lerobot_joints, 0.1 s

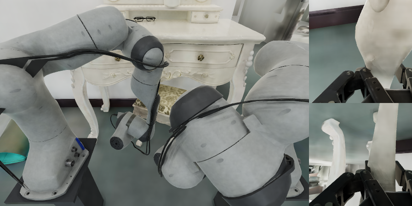R joints -50 -87 150 -129 3 157 141, 256 -169 223, 72 -50 -48, 56 83 -2, 39. L joints -61 73 10 -124 144 112 -21, 398 124 209, 85 -21 -48, -24 -97 -1, 41. Camera -348 29 952, 79 -1 -61, -1 -100 0
{"right_j1.pos": -49.6, "right_j2.pos": -86.9, "right_j3.pos": 150.3, "right_j4.pos": -128.6, "right_j5.pos": 2.8, "right_j6.pos": 157.0, "right_j7.pos": 141.3, "right_grip.pos": 45, "left_j1.pos": -61.3, "left_j2.pos": 73.2, "left_j3.pos": 9.6, "left_j4.pos": -124.3, "left_j5.pos": 144.4, "left_j6.pos": 111.9, "left_j7.pos": -20.6, "left_grip.pos": 47}

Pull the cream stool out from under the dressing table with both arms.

{"right_j1.pos": -42.6, "right_j2.pos": -82.7, "right_j3.pos": 152.2, "right_j4.pos": -130.5, "right_j5.pos": 3.1, "right_j6.pos": 150.7, "right_j7.pos": 145.5, "right_grip.pos": 0, "left_j1.pos": -64.0, "left_j2.pos": 70.7, "left_j3.pos": 5.6, "left_j4.pos": -131.0, "left_j5.pos": 138.1, "left_j6.pos": 107.3, "left_j7.pos": -21.8, "left_grip.pos": 1}
